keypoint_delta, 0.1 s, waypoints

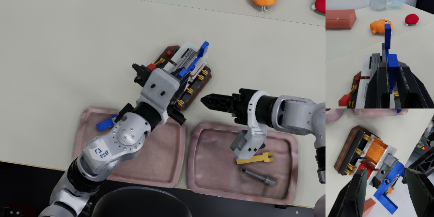R 94 792 215, -73 61 30, -66 -74 -12, 43. L 38 775 262, 58 28 76, 79 0 -61, 9. Camera 916, 0 97 25, 100 0 0

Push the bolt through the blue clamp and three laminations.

R500500500503503501498497499 L496511498496492505511492495
